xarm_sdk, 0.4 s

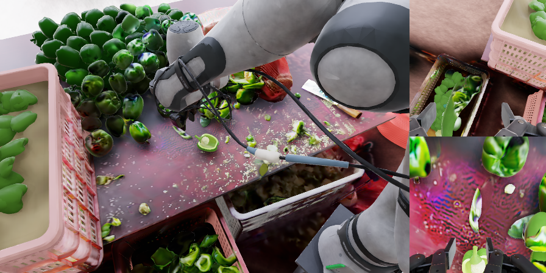R 583 -343 443, 1 3 -100, 19 -98 -3, 46. L 347 447 754, 48 1 -88, -1 -100 -2, 89. Camera 155 -11 1138, 41 -40 -82, -69 -73 1
right.set_servo_cartesian([583.3, -342.8, 443.5, -178.6, -0.9, 10.8])
right.set_gripper_position(436)
left.set_servo_cartesian([347.1, 446.9, 754.4, -178.7, -28.9, -0.9])
left.set_gripper_position(850)

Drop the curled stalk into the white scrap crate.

right.set_servo_cartesian([607.2, -340.5, 419.7, -179.5, 0.3, 8.2])
